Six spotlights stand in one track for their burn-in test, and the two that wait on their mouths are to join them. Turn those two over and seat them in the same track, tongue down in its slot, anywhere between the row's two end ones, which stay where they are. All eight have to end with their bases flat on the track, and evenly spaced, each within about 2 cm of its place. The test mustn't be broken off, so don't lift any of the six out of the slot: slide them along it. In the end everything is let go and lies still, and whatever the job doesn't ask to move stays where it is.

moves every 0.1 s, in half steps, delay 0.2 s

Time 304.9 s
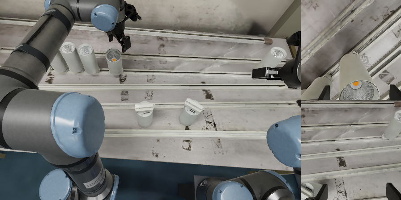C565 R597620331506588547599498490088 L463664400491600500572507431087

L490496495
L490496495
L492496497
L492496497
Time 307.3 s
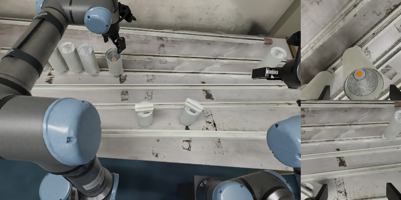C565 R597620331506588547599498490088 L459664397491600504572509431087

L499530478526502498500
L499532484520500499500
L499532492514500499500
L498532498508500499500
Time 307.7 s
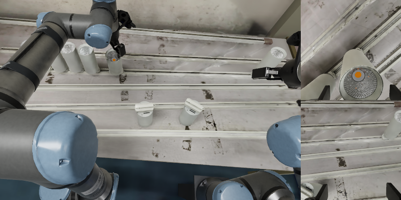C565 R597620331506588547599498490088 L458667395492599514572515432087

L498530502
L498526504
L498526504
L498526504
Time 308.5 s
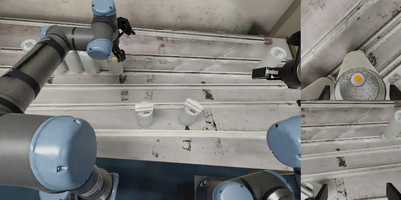C565 R597620331506588547599498490088 L458673395492598517572517433087

L500518502
L500516502
L500514502
L500514502
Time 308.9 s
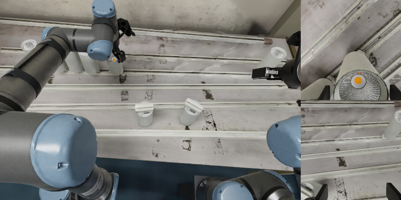C565 R597620331506588547599498490088 L458675395492598517572517433087

L500512502
L500512502
L500512502
L500512502
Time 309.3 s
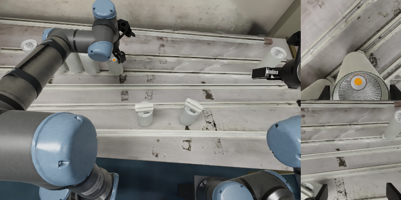C565 R597620331506588547599498490088 L458676395492598517572517433087

L500512502
L500512502
L500512502
L500512502
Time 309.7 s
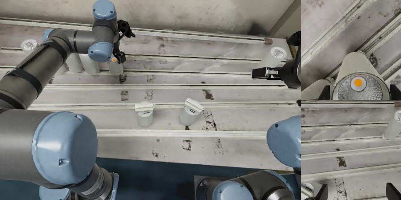C565 R597620331506588547599498490088 L458677396492598517572517433087

L500512502
L500510502
L500508502
L500506502
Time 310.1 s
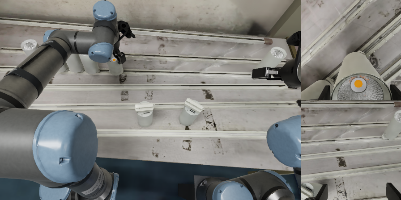C565 R597620331506588547599498490088 L457678396492598517572517433087

L500506502
L500504500
hold
hold
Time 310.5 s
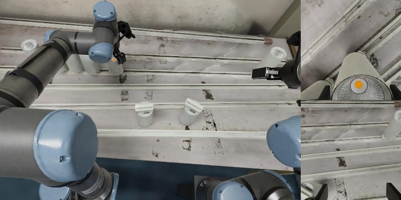C565 R597620331506588547599498490088 L457679396492598517572517433087

hold
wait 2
L500500500500500500460
L500500500500500500460
L500500500500500500460
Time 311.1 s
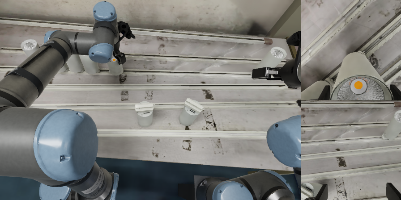C565 R597620331506588547599498490088 L457679396492598517572517433087

hold
L500500500500500500460
L500500500500500500460
L500500506496500500460
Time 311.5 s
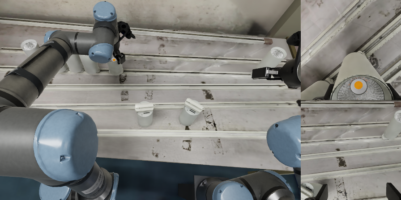C565 R597620331506588547599498490088 L457679396492598517572517433076

L501500510492500501490
L501500512490500501490
L501498514488500501490
L501498514488500501490
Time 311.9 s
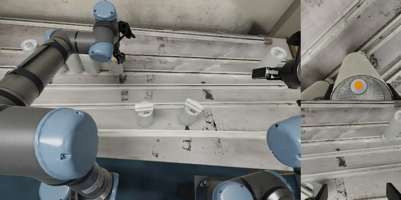C565 R597620331506588547599498490088 L457679396492598516572517432076

L501498514488500501490
L501498514490500501490
L501498512490500501490
L501498512492500501490
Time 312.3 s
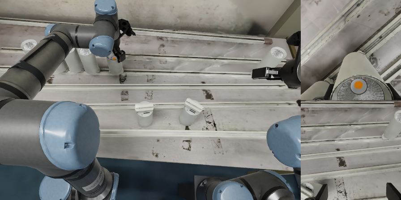C565 R597620331506588547599498490088 L458679398492599510572513432076

L501498510492500501490
L501498510494500500490
L501498510494500500490
L501498510494500500490
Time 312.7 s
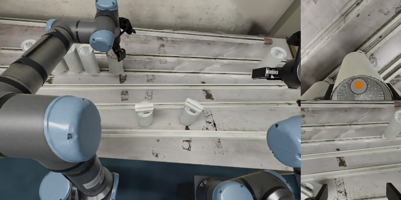C565 R597620331506588547599498490088 L458679399492599507572511431076

L501498510494500500490
L501498510494500500490
L501498510494500500490
L501496510
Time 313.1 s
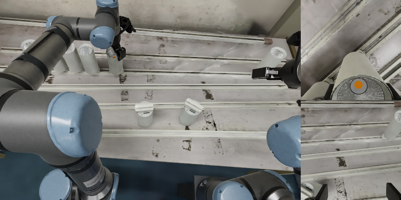C565 R597620331506588547599498490088 L458679400491600505572509431076

L501496510494500500490
L501496510
L499498510494500500490
L499498508
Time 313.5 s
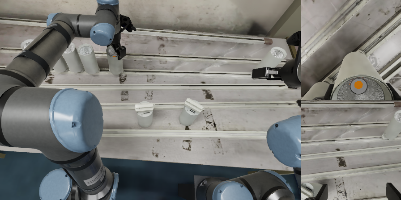C565 R597620331506588547599498490088 L458679401491600502572508431076

L500498506
hold
hold
hold
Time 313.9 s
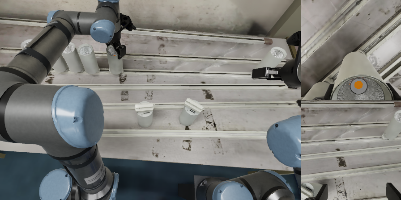C565 R597620331506588547599498490088 L458679402491600500572506431076

hold
hold
hold
hold
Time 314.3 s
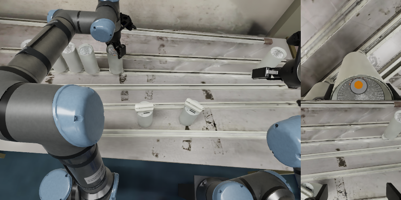C565 R597620331506588547599498490088 L458678402491600500572506431076

L508500497
L516500499
L528500498
L536500498
L540500497
L542500497
L544500497
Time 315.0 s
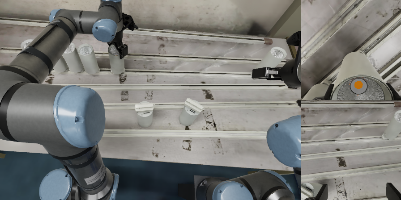C565 R597620331506588547599498490088 L461678402491600500572506431076

L546500499
L548502499
L538502498
L540502497
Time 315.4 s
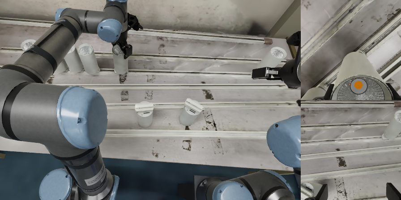C565 R597620331506588547599498490088 L466678402491600500572506431076

L540500497
L544500497
L546500497
L538500498
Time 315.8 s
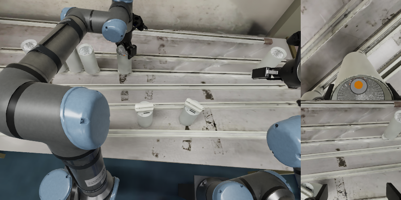C565 R597620331506588547599498490088 L471678402491600500572506431076

L538500498
L540500499
L544502499
L546502499
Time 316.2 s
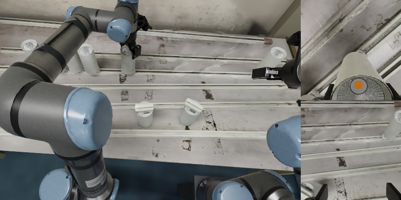C565 R597620331506588547599498490088 L476678401491600500572506431076

L538502498
L538500498
L540500497
L542500497
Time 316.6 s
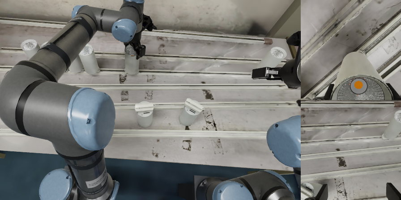C565 R597620331506588547599498490088 L481678401491600500572506431076

L546500497
L538500498
L538500498
L540502497
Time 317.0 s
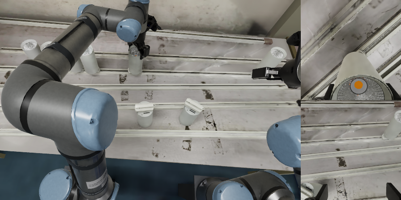C565 R597620331506588547599498490088 L486678401491600500572506431076

L542502499
L546502499
L538500498
L538500498
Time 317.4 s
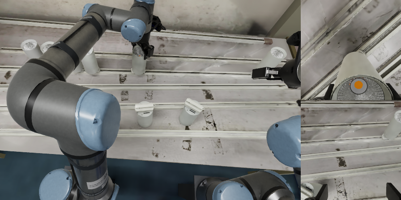C565 R597620331506588547599498490088 L490678401491600500572506431076

L540500497
L542500497
L546500497
L538502498
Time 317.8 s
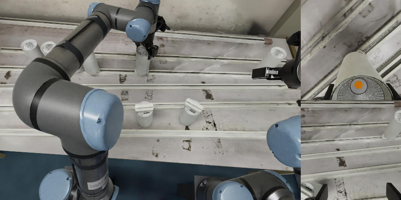C565 R597620331506588547599498490088 L496678401491600500572506431076

L538502498
L540502499
L542500499
L546500499
